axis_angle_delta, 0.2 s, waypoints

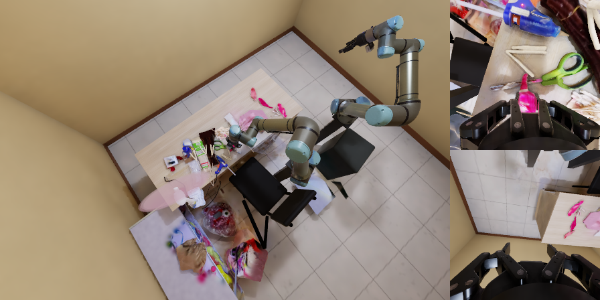R 374 -355 435, 49 0 -87, -1 100 0, 87. L 476 579 14, 0 0 -100, 97 25 0, 37. Camera 166 965 1449, 22 -21 -95, -69 -73 0

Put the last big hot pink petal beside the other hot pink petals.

left position: -0.1 0.0 4.1; rotation: -0.65 0.70 0.30 0.2; gripper: 0.0
